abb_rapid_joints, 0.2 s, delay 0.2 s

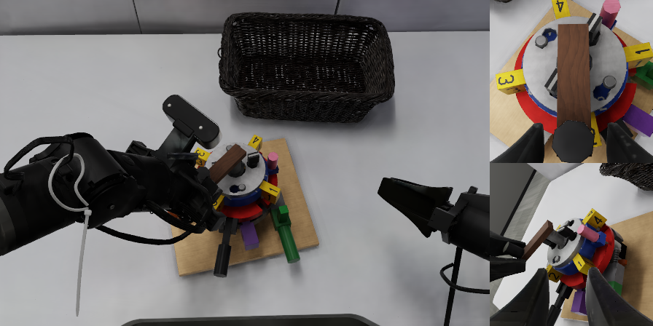R joints -14 63 -18 91 64 -77, 235 -173 207, 58 77 -26, 40 -54 -74, 24. L joints -44 81 -52 5 32 -1, 264 57 164, 41 -38 -83, -68 -73 0, 35. Camera -9 9 698, 50 -1 -87, -1 -100 1
T_ROB_R: MoveAbsJ [-14.3,62.6,-17.9,91.4,63.9,-76.7], vmax, fine, tool0;
T_ROB_R: g_MoveTo 23.5;
T_ROB_L: MoveAbsJ [-43.6,81.3,-52.5,5.2,32.4,-1.0], vmax, fine, tool0;
T_ROB_L: g_MoveTo 35.4;

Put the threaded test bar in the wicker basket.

T_ROB_R: g_MoveTo 23.6;
T_ROB_L: MoveAbsJ [-44.5,82.2,-51.4,7.6,29.9,-4.1], vmax, fine, tool0;
T_ROB_L: g_MoveTo 36.1;
